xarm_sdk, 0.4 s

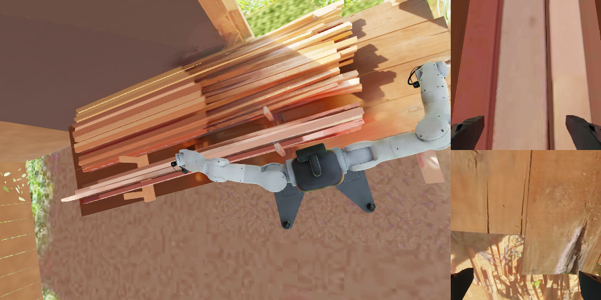R 271 -677 236, 0 -42 -91, 100 1 0, 78. L 237 830 146, 0 51 -86, 100 1 1, 59. Camera -20 9 1797, 16 29 -94, -23 -92 -32
right.set_servo_cartesian([271.1, -677.5, 235.9, -179.7, 24.7, 90.5])
right.set_gripper_position(835)
left.set_servo_cartesian([236.9, 830.3, 146.5, 179.6, -30.4, 90.6])
left.set_gripper_position(632)

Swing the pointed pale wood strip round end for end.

right.set_servo_cartesian([271.2, -677.6, 236.1, -179.7, 24.7, 90.5])
right.set_gripper_position(848)
left.set_servo_cartesian([236.4, 826.1, 154.7, 179.9, -30.3, 90.5])
left.set_gripper_position(637)
